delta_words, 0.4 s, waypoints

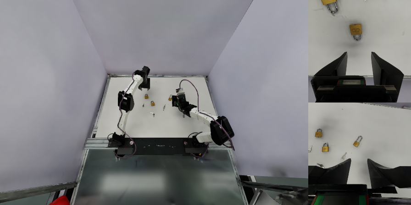R 205 869 540, -12 55 83, 99 0 14, 55. L -85 869 677, 1 94 35, -100 1 0, 55. Camera 992, 1 86 52, 100 -1 0

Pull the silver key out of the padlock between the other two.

R right 10 down 7 near 16 tipnear 2 ccw 2 open 1 L left 1 down 6 near 2 tipnear 1 open 1
